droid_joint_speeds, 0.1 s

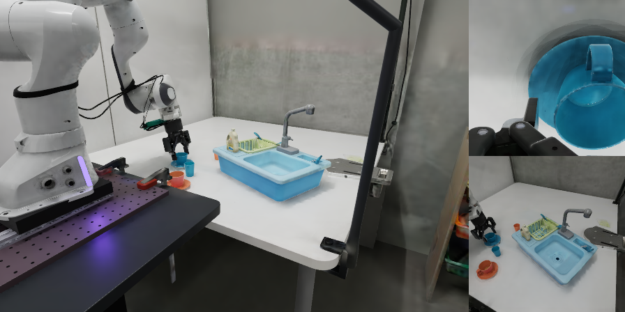R joints 31 49 -13 -114 -4 158 114, 550 127 40, 1 -22 -98, 100 3 1, 80. Camera -314 -653 454, 81 48 -34, 51 -86 0

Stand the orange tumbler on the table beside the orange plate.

[0.02, -0.14, -0.02, -0.08, -0.01, -0.06, -0.01, 0.09]
